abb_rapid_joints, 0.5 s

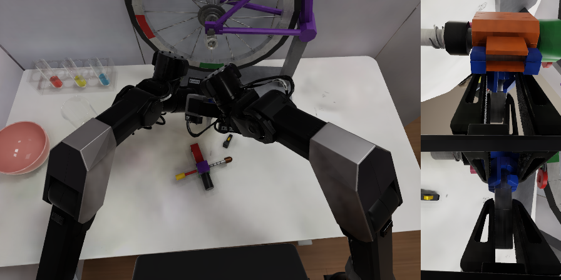R joints 38 124 -105 32 -22 -51, 439 -68 139, 65 7 -76, 75 -19 63, 16. L joints -32 139 -120 20 -27 -106, 466 -45 114, 31 -75 -58, 76 -16 62, 30. Camera 87 -3 696, 42 -3 -91, -7 -100 0
T_ROB_R: MoveAbsJ [38.2,124.2,-105.4,31.7,-22.1,-50.6], vmax, fine, tool0;
T_ROB_R: g_MoveTo 15.9;
T_ROB_L: MoveAbsJ [-31.7,139.5,-119.9,20.3,-27.2,-105.8], vmax, fine, tool0;
T_ROB_L: g_MoveTo 29.8;

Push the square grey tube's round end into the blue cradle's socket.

T_ROB_R: MoveAbsJ [38.4,123.5,-104.3,30.8,-22.1,-51.7], vmax, fine, tool0;
T_ROB_R: g_MoveTo 0.0;
T_ROB_L: MoveAbsJ [-31.5,139.6,-120.0,20.4,-27.6,-105.4], vmax, fine, tool0;
T_ROB_L: g_MoveTo 0.0;
